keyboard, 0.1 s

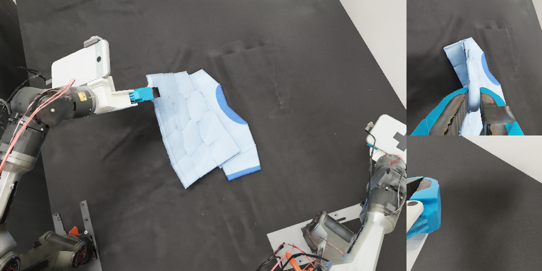R 475 864 286, 46 70 54, 78 -4 -62, 0. L -129 710 352, 43 78 45, 88 -47 -2, 11. Camera 952, -1 94 33, 100 1 0

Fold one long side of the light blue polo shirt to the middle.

L> a4 f6 k1 j1 x7
